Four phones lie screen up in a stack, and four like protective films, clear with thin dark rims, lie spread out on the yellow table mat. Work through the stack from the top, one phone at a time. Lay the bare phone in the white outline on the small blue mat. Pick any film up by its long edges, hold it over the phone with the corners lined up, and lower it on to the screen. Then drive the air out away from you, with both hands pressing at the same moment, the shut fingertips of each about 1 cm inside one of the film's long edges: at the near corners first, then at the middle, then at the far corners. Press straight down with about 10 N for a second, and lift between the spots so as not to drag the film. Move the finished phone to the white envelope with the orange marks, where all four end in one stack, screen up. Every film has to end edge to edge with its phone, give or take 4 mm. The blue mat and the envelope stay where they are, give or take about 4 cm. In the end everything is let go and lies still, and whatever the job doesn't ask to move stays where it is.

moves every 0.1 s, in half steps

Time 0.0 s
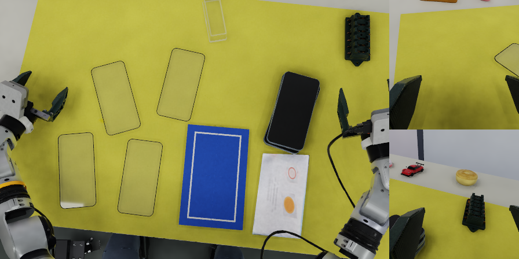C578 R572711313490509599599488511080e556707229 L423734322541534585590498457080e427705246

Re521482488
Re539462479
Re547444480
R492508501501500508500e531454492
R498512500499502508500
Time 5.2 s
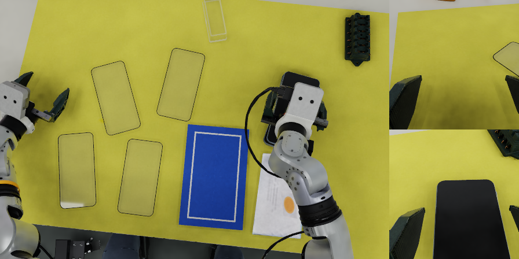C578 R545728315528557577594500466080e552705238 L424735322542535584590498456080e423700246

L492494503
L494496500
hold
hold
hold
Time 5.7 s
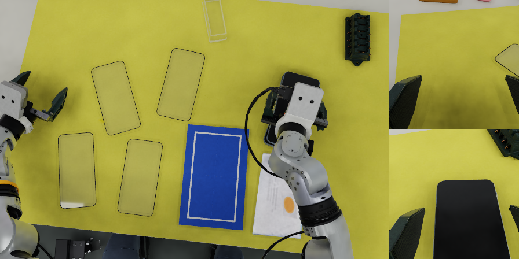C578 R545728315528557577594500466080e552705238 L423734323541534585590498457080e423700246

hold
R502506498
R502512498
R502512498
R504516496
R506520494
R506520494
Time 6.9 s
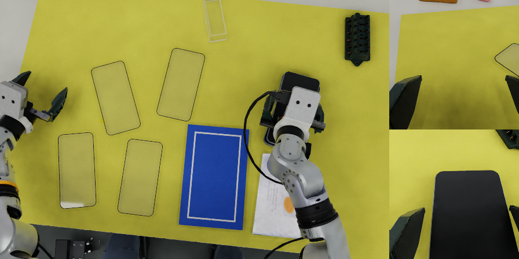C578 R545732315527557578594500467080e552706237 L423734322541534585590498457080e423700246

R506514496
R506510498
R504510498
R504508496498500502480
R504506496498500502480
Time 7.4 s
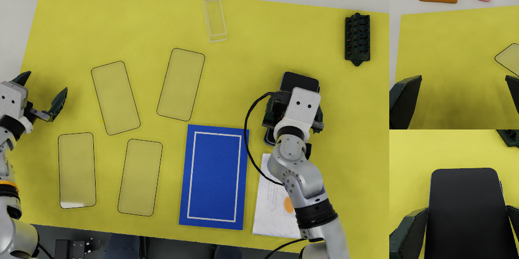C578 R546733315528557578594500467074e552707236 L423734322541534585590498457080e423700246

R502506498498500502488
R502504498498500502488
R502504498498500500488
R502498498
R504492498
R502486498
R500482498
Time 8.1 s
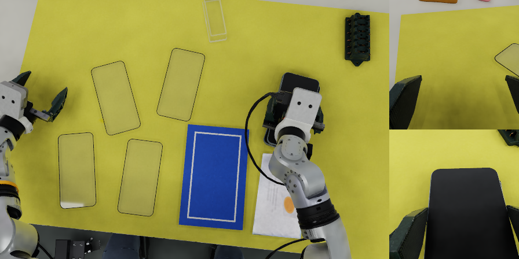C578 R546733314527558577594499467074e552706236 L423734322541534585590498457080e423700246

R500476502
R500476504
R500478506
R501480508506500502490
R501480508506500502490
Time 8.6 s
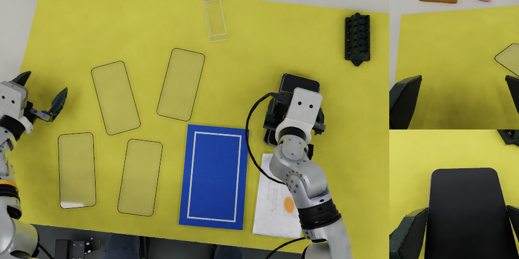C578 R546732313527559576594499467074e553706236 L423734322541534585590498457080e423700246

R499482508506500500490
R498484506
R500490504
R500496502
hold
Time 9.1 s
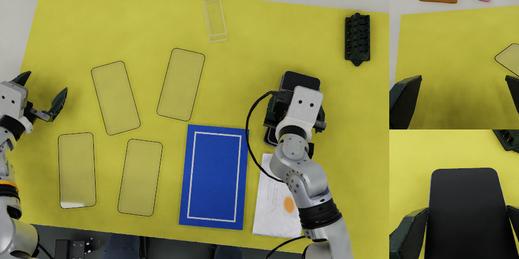C578 R546730314527558577594500467074e553706236 L423734322541534585590498457080e423700246

hold
hold
R481492485500498500490
R460484471500494500490
R441486456500490500490
R432496449498488500490
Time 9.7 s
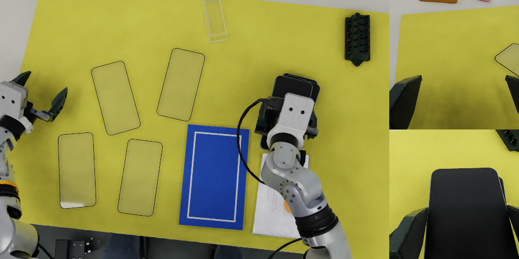C578 R540727310525556579595500470074e553707234 L423734322541534585590498457080e423700246

R440500454498488500490
R440504454498488500490
R436512449496488498490
R438516453496488498490
R438514451496488498490
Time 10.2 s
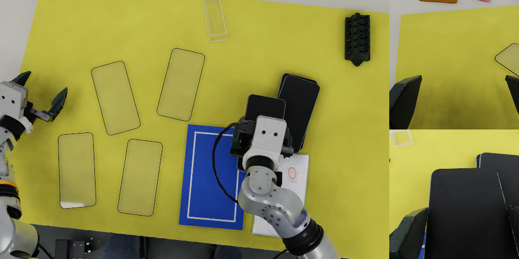C578 R527726300519556581597500477074e550711231 L423734322541534585590498457080e423700246

R436516447496488498490
R440516450498488498490
R440520452498490496490
R446522456498492496490
R447524458498492498490
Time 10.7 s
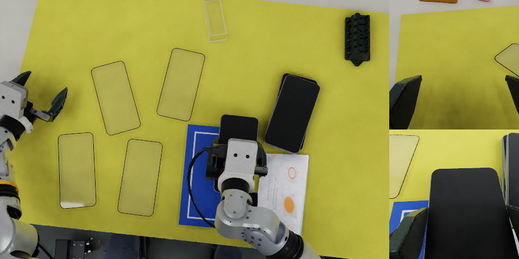C578 R515729291514556582599500483074e546716228 L423734322541534585590498457080e423700246

R463520467498494498490
R468522470
R472522474e472522476
R472524474e468524474
R478520480
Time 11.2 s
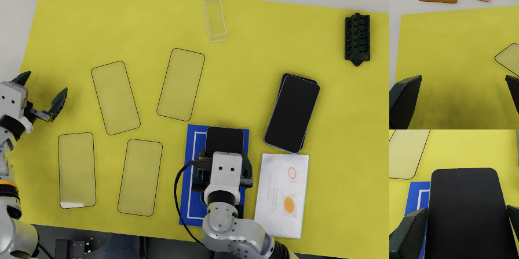C578 R509732287513556582599500484074e541719224 L423734322541534585590498457080e423700246

R485516483
R481518481
R478520480
R478520480e474514478
R481518481e472514478
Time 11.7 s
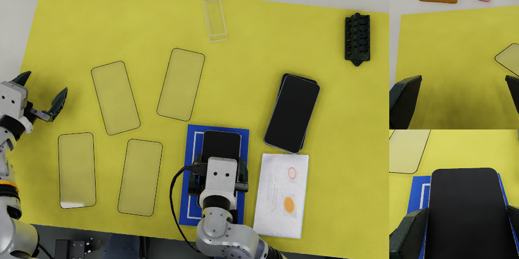C578 R507733285513556582599500484074e539721222 L423734322541534585590498457080e423700246

R487514487
R493508492
R491510491
R491510489
R491510489
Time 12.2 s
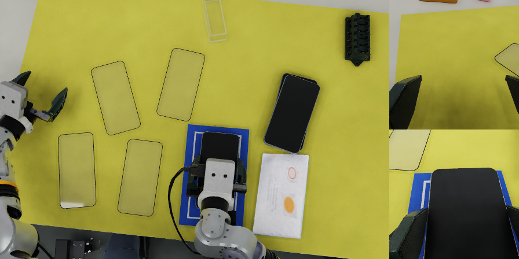C578 R507734284514556582599499484074e537722221 L423734322541534585590498457080e423700246

R491508491
R494506494
R496504496
hold
hold
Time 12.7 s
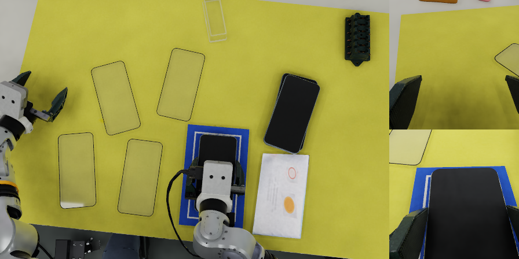C578 R506735283513556582599499486074e537722220 L423734322541534585590498457080e423700246

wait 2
R498510500
R498518500
R498518500
R500512502
R502506502
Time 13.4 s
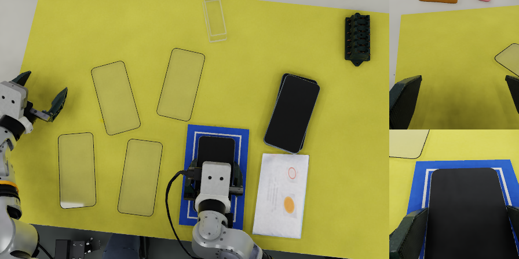C578 R505737283512557581599499486074e537722219 L423734322541534585590498457080e423700246

R502504500e491504491
R502502500500500502514e491504491
R504500502500502500508
R504498504502502500506
hold
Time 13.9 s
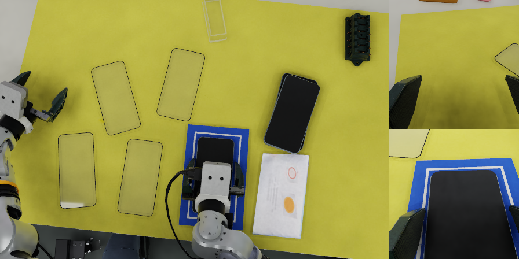C578 R505738283512557582599500485080e536723218 L423734322541534585590498457080e423700246

hold
hold
R500486498
R502468498
R513470489498484500500
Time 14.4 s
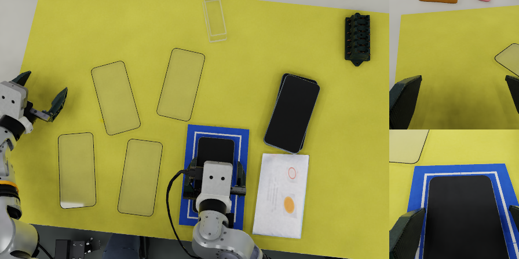C578 R506735283513556582599499485080e537722218 L423734322541534585590498457080e423700246

R525482480496468500500
R534492471494458500460 L520502502496486502500
R528492470494456502460 L540506503494474502500
R526490472496456504460 L571502505492468501500
R528490474496456504460 L575496510494466500500
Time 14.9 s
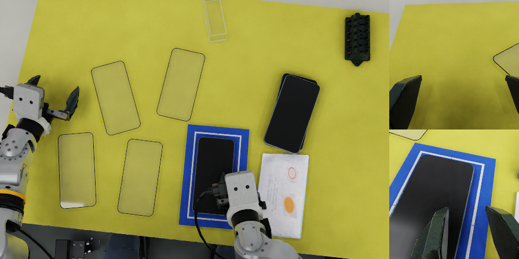C578 R514735276490561579599496516026e554713212 L429736322526539588596499472080e420701241

R530488476496458504466 L565494509494464502500
R532486477498460504483 L561500505494462502500
R535484481500460504500 L560502503492462503500
R539484485502460502500 L561498505492464503500
R541484491504464500500 L552498504492466505500
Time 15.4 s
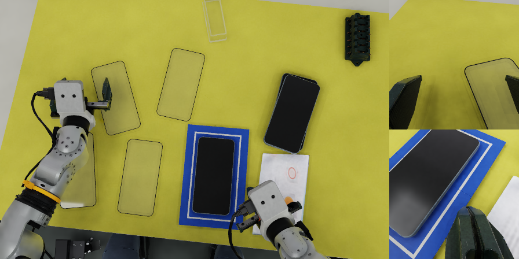C578 R522735268464565567588501547000e565696204 L443737323499545589600501501080e425705244

R536484493504468500500 L544500503494470504500
R532484498504476500500 L534500501496476504500
R524488502504486500500 L522498502498486504500
R522490504504490498500 L516498503498488504500
R522492502504490498500 L518498503498488502500
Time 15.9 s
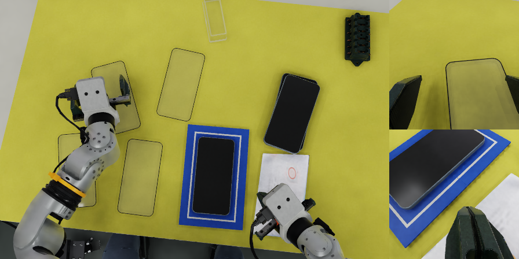C578 R526733265452564560579502561000e567689201 L449737323485548586599503516080e432708248

R524494500502488496500 L524498504498490502500
R522494500504490498500 L518498503500490502500
R522494500502490498500 L518498503500490502500
R522494500502490498500 L520496504500490502500
R520494502502492496500 L519492507502492504500
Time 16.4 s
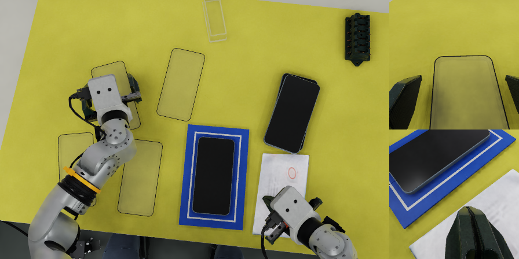C578 R528733263447565555573503568000e567686201 L453738323477550583597504524080e437709250

R516494505 L510492505502496504500
R515494507 L506492504
R513496507 L508492503
R513496507 L508492503
R511496507 L508490503
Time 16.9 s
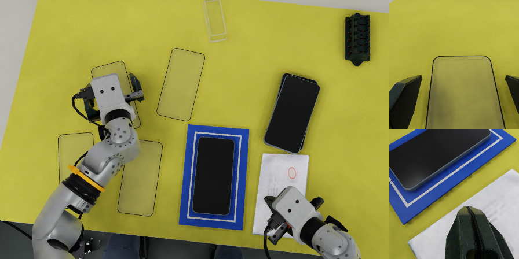C578 R529733263446565554572502569000e568686201 L453738323475550583597505525080e439709251

R511496507 L506492504
R508496505 L506494502
R506498504 L504496502
R502498502 L504498502
R500500502
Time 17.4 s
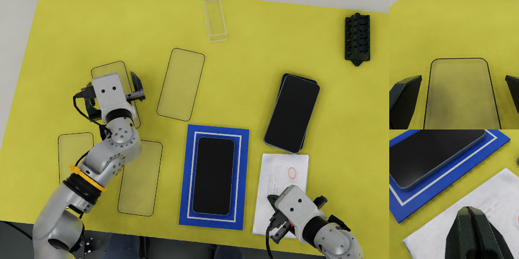C578 R530733263448565555573500569000e568686201 L454737324476549584597506525080e439709251

hold
hold
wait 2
L496508504500498498500
L493514511
L491518515
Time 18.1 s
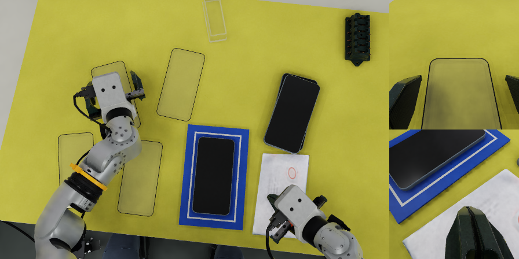C578 R530733264447565555572500569000e568686201 L454739325475549583597505526080e440709251

L489520515
L493524509
L494526504
L498518502
L498512500
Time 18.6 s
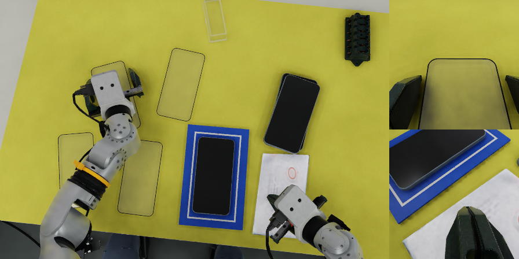C578 R530733264447565555572500569000e568686201 L452742327475548584596504526080e442709252

L498510496
L500510494
L500510494498500500482
L500510494498500500482
L500510496498500500490
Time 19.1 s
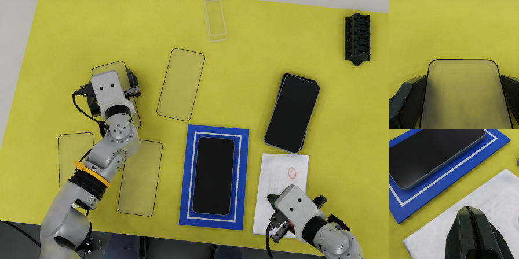C578 R530733264447565555572500569000e568686201 L452742327475548584596503526071e442709252

L500510496496500500492
L500510496496500500492
L500510496496500500492
L500486496
L500464496
L502466496
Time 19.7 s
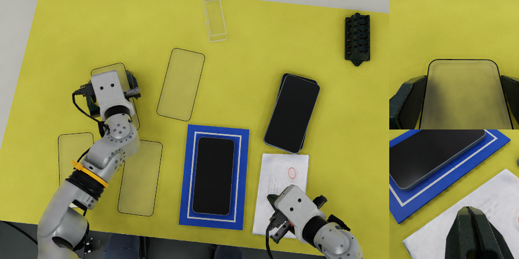C578 R530733264447565555572500569000e568686201 L452741326475550583597506525070e441708252

L500472504
L500484506504498496490
L498486506
L498486506506498498490
L498486506506498498490
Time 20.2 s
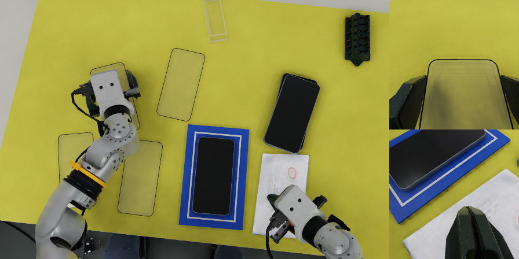C578 R530733264447565555572500569000e568686201 L453739326475550583597505526070e440708252

L500488506
L500490504
L498494504
L500496502
hold
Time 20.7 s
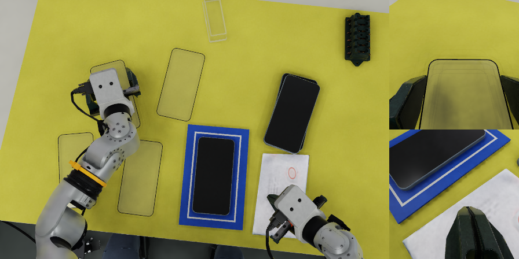C578 R530733264447565555572500569000e568686201 L453738326475549584596504526070e440708252

hold
hold
L521494484500504500490
L544490469500508500490
L565490453498514500490
L572496446496516500490
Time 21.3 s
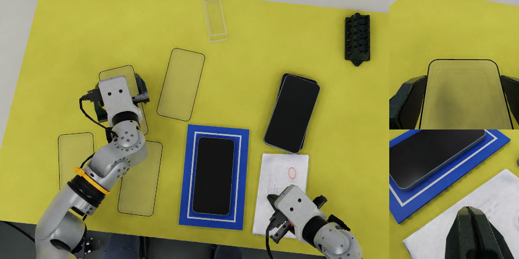C578 R530733264447565555572500569000e568686201 L459735321478547585597504522070e440710250

L568498451496516500490
L570502450498516498490
L568506449498514500490
L564506449498514500490
L564504449498514502490
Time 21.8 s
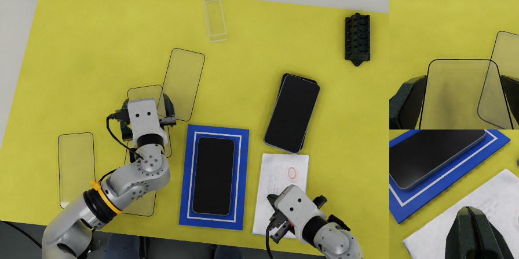C578 R530733264447565555572500569000e568686201 L473734312487548587599503513070e443713248

L568504447498514502490
L564506449498514502490
L564506449498514502490
L566508447498514502490
L566508447498514502490
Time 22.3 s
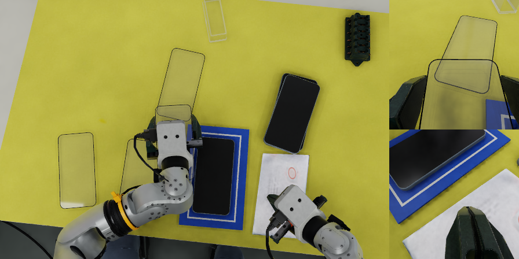C578 R530733264447565555572500569000e568686201 L487734302495547588600503504070e448716245

L564508447498514502490
L562508449498514502490
L560506451498514502490e538518471
L541508463498510502490e530518470
L532508469498508502490
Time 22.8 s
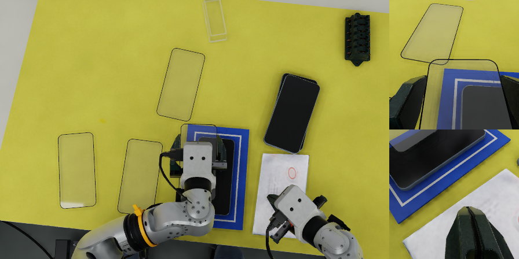C578 R530733264447565555572500569000e568686201 L498734294502548588600504496070e456719242

L526504478500508502490
L530506474498508500490
L528510474498508502490
L524512476498506502490e520510474
L520512478498506502490e520512472
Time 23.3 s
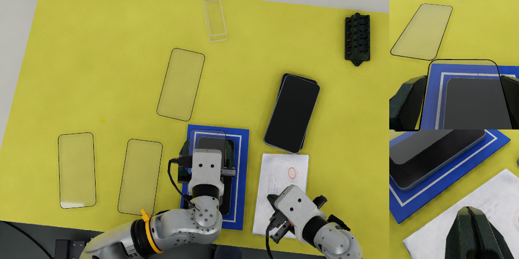C578 R530733264447565555572500569000e568686201 L502734290505547588600504493070e458719240

L521510480496506502490
L519506485
Re500500498 L517506483e508502495
L515506483498506500490
L515506485498506500490
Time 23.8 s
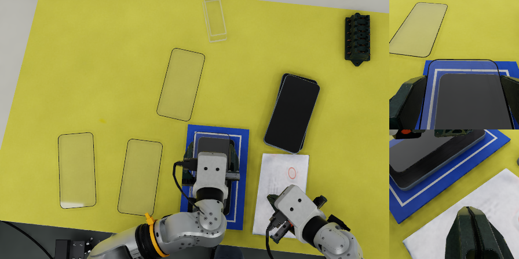C578 R530733264447565555573501569000e568686201 L504735289505547588600505492070e460720238

L513506485498506498490
L513506487
L513506487496504498490
L511506487
L511506487
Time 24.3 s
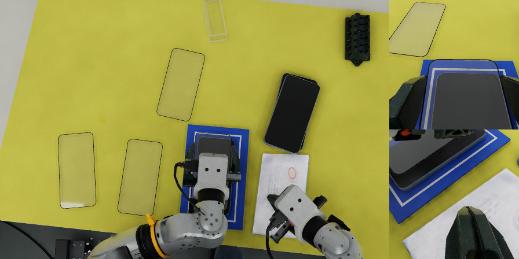C578 R530733264447565555573501569000e568686201 L505735289506547588600504491070e461720238

L507508489
L505506492
L504502496
hold
hold
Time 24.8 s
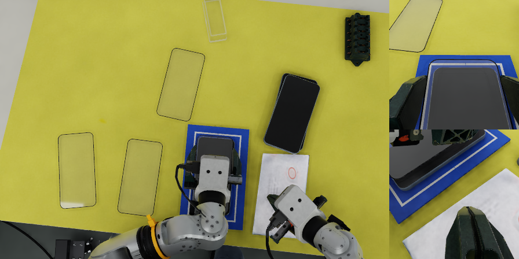C578 R530733264447565555573501569000e568686201 L505735288507548587599504490070e461720237

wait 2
L502506500
L502512498
L502516500
Re500500498 L500510502e498500500
L500510502
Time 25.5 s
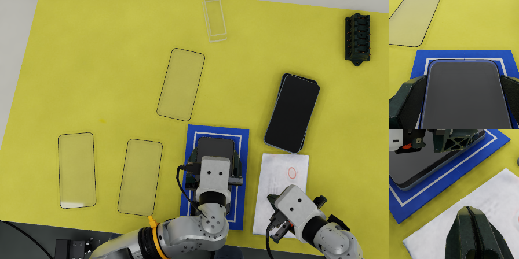C578 R530733264447565555573501569000e568686201 L506738287507549587599504490070e461720237

L500508502
L500506502
hold
hold
hold
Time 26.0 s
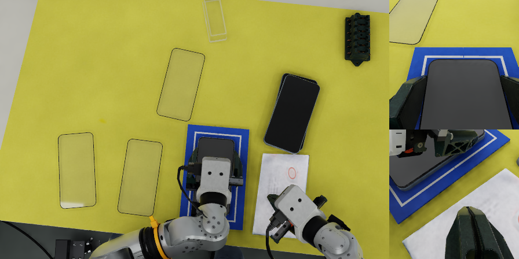C578 R530733264448565555573501569000e568686201 L506739287507549587599504490070e461720237

hold
L498498502502500500514
L498500500500500500510
L498500500500500500508
hold
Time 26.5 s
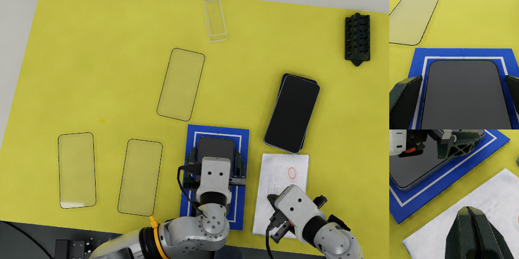C578 R530733264448565555573501569000e568686201 L506739287507548587599504490079e460720237

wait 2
L500488500
L500478500
L495478484496516502500
L492484471492530503500
L491486459490540503460
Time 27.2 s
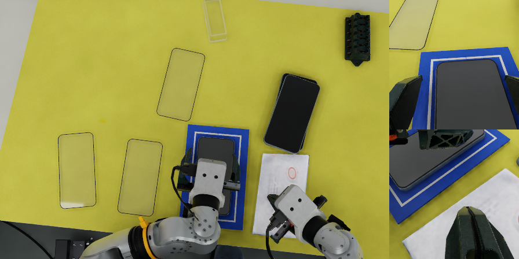C578 R530733264448565555573501569000e568686201 L504735285514549586598506480072e456720237

L494488452490544503460e453506490
L494490452490544503460e455502489
L493492454490544503460
R486500497 L493496456490544505467
R469500492 L492500452488544503484
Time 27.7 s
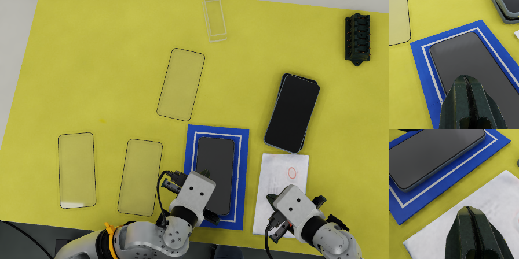C578 R529732264448565555573500569000e568686201 L501734276539556574586508449000e445720237

R451504488 L492500452488544503500
R440508480 L490500453488544503500
R438508481 L491500457490540503500
R446510478 L491500467492532503500
R454510479 L496498474494524500500
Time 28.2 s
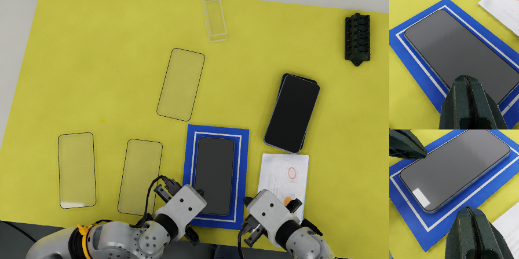C578 R518732262448564557573498569000e567690203 L499734267556561555567505426000e434716238

R466510480 L497498482494518500500
R471508484 L495498484496516500500
R475508486 L493500486496514502500
R477506486 L493500488496512502500
R479508486e501500510 L495500490496512500500
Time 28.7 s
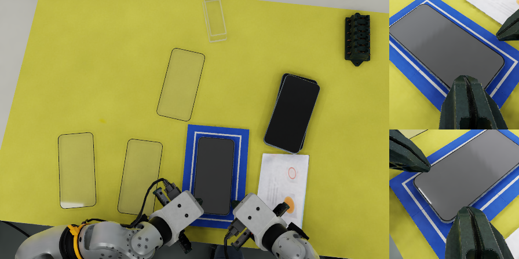C578 R513733261448564556573498569000e567693204 L498735263562564546557504418000e431713239

R479506486e501500510 L493500490496510500500
R477506486 L493498492498510502500
R481504487 L496498496498508500500
R487506489 L494500500
R493506490 L496500504
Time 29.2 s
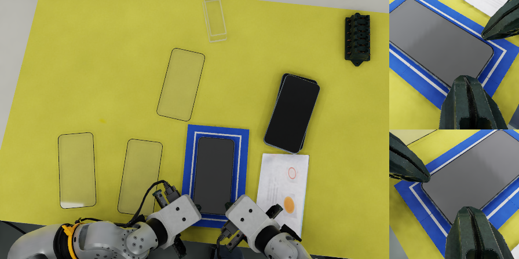C578 R510733260448565556573498569000e567694206 L498735261565565539551502414000e429711240

R493504492 L496498506
R495504492 L497498508
R495504492 L497498508
R496502494 L496498506
R498502494 L498500502
